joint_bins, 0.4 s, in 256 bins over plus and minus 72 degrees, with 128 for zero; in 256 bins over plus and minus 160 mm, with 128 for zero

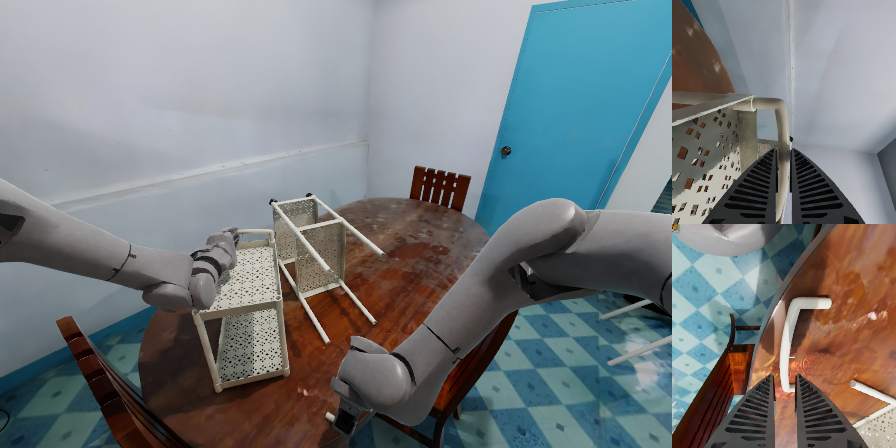R joints 39 -13 -137 -120 -20 -64 54, 477 -59 59, 50 -12 -85, 45 88 14, 27. L joints -56 46 150 -100 131 -27 -53, 786 331 317, 99 7 -15, 15 8 99, 17. Base. Camera 45 24 729, 89 -1 -45, 0 -100 1

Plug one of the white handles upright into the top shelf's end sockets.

128 128 128 128 128 128 128 59 132 128 128 129 128 129 126 37 128 128 128
